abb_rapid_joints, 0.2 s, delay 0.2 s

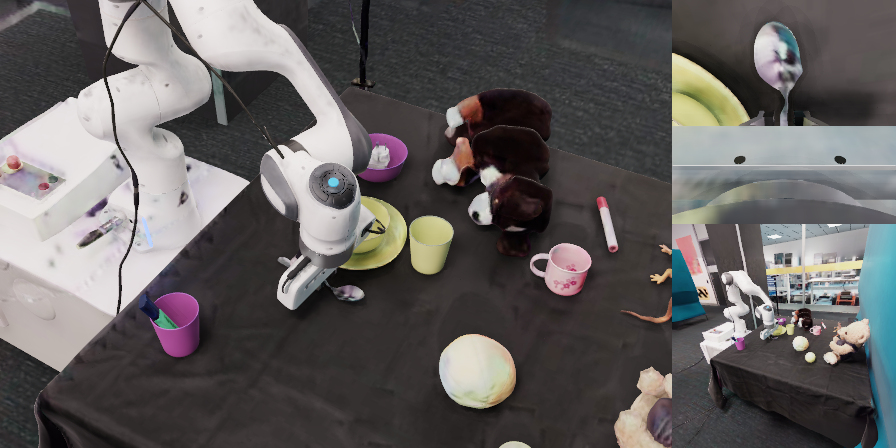R joints -23 4 8 -137 11 127 -148, 439 -96 26, -18 21 -96, -19 -97 -17, 18. Camera 904 -864 982, -37 64 -68, 87 50 0
MoveAbsJ [-23.4,3.9,8.4,-136.6,11.3,127.3,-147.6], vmax, fine, tool0;
g_MoveTo 18.5;

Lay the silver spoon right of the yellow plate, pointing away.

MoveAbsJ [-24.5,-2.7,7.7,-129.7,10.4,113.1,-146.8], vmax, fine, tool0;
g_MoveTo 19.1;
